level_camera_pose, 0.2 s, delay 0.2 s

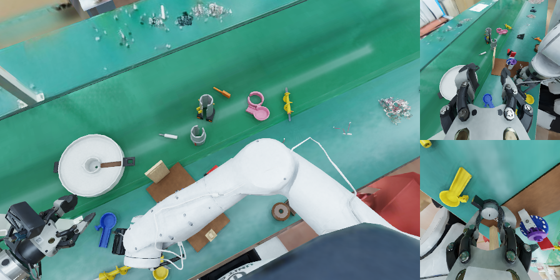R -145 843 -29, -2 100 0, 5 0 100, 37. L -307 625 43, 58 35 73, 78 0 -62, 51. Camera 910, 0 95 33, 100 0 0
R464711243498600500505500600037 L423656261558535573578500438051

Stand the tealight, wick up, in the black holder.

R464711243498600500505500600052 L423656261558535573578500438052
